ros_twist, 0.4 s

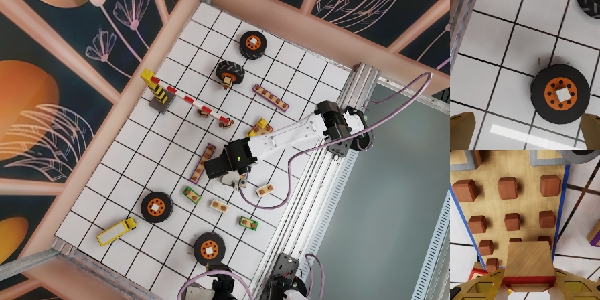R 329 -17 72, 10 -18 -98, 97 24 6, 31. L 236 369 172, 50 11 -86, 27 -96 3, 78. Camera 302 123 924, 8 -16 -98, -89 -46 0

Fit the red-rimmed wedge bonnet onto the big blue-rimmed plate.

right_twist: {linear: {x: 0.000, y: 0.001, z: 0.001}, angular: {x: 0.01, y: -0.01, z: 0.01}}
right_gripper: {position: 0.018}
left_twist: {linear: {x: 0.001, y: 0.000, z: 0.002}, angular: {x: 0.01, y: 0.00, z: -0.01}}
left_gripper: {position: 0.080}
